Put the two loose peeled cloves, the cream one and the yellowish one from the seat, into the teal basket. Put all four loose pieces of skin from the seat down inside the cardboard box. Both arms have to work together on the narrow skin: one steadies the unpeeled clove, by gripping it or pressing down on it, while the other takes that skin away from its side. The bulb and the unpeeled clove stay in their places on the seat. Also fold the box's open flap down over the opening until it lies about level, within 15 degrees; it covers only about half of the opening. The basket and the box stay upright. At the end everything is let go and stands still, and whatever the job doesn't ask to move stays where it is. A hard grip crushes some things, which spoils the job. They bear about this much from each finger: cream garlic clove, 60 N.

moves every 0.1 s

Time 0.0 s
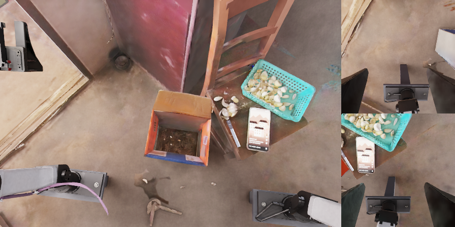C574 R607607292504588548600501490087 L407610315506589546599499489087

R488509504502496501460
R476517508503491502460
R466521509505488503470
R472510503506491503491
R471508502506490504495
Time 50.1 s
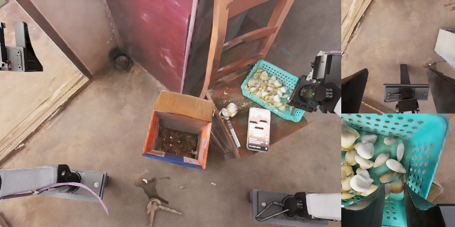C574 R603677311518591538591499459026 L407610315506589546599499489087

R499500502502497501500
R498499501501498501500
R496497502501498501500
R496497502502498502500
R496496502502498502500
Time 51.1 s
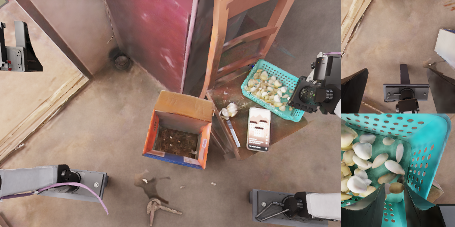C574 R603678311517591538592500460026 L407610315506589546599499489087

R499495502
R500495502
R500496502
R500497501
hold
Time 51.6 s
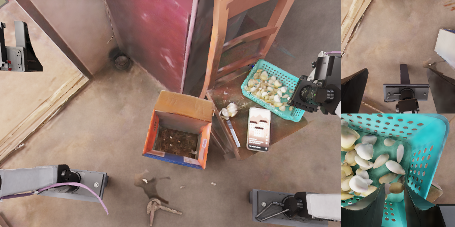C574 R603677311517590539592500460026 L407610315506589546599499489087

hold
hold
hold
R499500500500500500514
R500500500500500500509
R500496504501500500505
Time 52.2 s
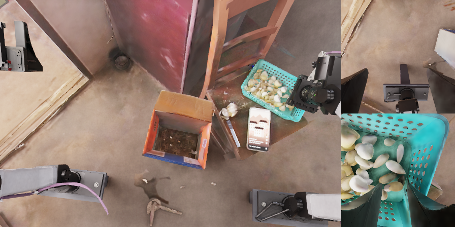C574 R603677311517590540592500460036 L407610315506589546599499489087

R500492507502500500500
R500486507
R500480507
R490463507
R481449509504500500500
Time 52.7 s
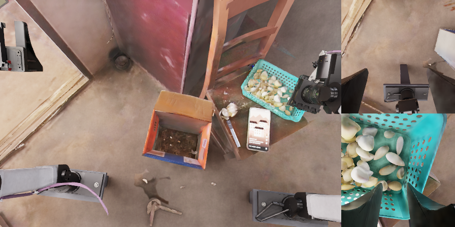C574 R601672309516592537592500461035 L407610315506589546599499489087

R469452512509497499500
R465463515514497498500
R465477510512497497500
R465488507511497497494
R465497502510497497494
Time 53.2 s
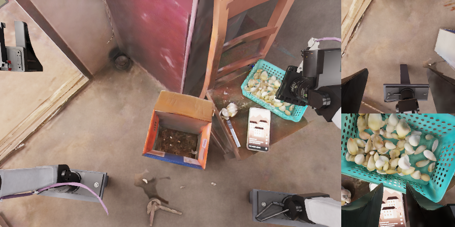C574 R585660313512583554596504472031 L407610315506589546599499489087

R466501501509497497493
R466501501509497496495
R465502502509497496500
R468502501509498496500
R468504502510498496500
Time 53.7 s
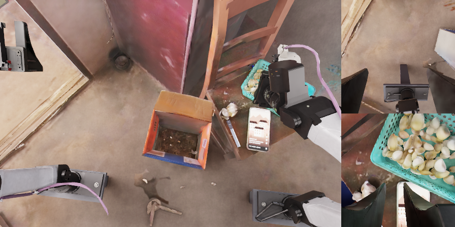C574 R567660315507574567599505485025 L407610315506589546599499489087

R468506502510498496500
R470508502509498495500
R472517502508498495500
R475527503508498494500
R479535501505498493500
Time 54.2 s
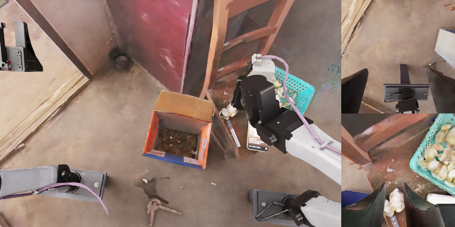C574 R550661317500560580600507495025 L407610315506589546599499489087

R491530498501500493500
R499528502499502493500
R501525507499503495500
R501527507497502495500
R501526505497502495500
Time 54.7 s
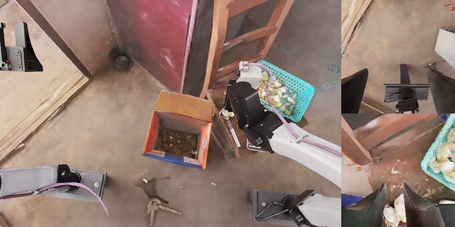C574 R547668318501558581600504496025 L407610315506589546599499489087

R501521505498502496500
R501518505498502497500
R501518505498502497500
R501517506498501497500
R501517506498501497500
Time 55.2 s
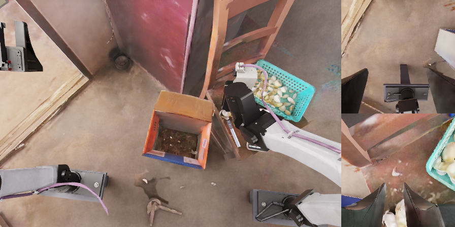C574 R546672320501559581600503496025 L407610315506589546599499489087

R501515506498502497500
R501512505498502497500
R501509505
R501506506
R501505505
R501505505
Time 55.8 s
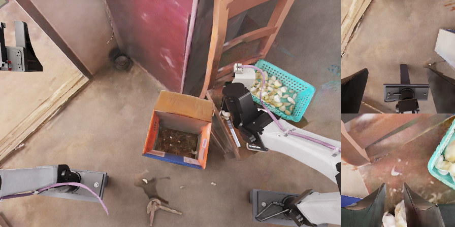C574 R547675320502560580600502496025 L407610315506589546599499489087

R501505506
R500503506
R500500504
R500499503
hold
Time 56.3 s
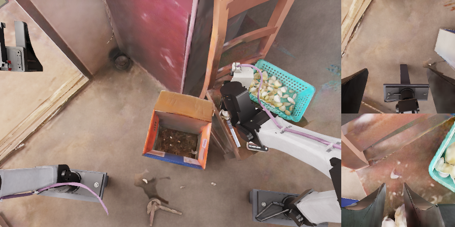C574 R547676321504560580600501494025 L407610315506589546599499489087

hold
hold
hold
R501505502
R500509504
R499510505
